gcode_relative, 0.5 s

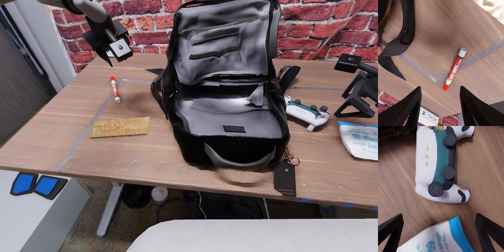R 467 -365 114, 36 20 -91, 77 -61 18, 80. L 605 278 180, 28 -1 -96, -59 79 -18, 44. Base. Camera 64 61 440, 70 0 -71, 0 -100 0

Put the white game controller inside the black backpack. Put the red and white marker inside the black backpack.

T1 G91 G1 X11.2 Y11.3 Z-2.2 A2.1 B2.0 C-0.8 S84.4
T2 G91 G1 X1.8 Y10.2 Z-22.4 A5.2 B-3.5 C-3.1 S45.0
